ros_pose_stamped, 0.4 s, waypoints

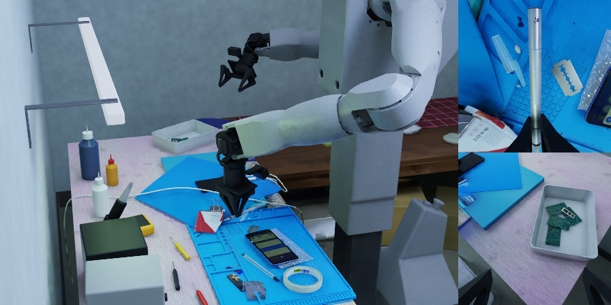R 331 -435 178, 63 54 -56, 65 -76 0, 82. L 489 269 52, -6 -4 -100, -46 89 0, 8. Camera 885 1792 888, -22 -89 -39, -97 24 0
right_pose: {position: {x: 0.3308, y: -0.4346, z: 0.1776}, orientation: {x: -0.828, y: -0.307, z: -0.440, w: 0.162}}
right_gripper: {position: 0.0824}
left_pose: {position: {x: 0.4894, y: 0.2686, z: 0.0522}, orientation: {x: 0.235, y: -0.971, z: 0.010, w: 0.034}}
left_gripper: {position: 0.0081}

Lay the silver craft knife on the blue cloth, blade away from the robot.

right_pose: {position: {x: 0.3307, y: -0.4343, z: 0.1778}, orientation: {x: -0.828, y: -0.307, z: -0.440, w: 0.162}}
right_gripper: {position: 0.0823}
left_pose: {position: {x: 0.4494, y: 0.2603, z: 0.0555}, orientation: {x: 0.115, y: -0.993, z: 0.007, w: 0.037}}
left_gripper: {position: 0.0000}
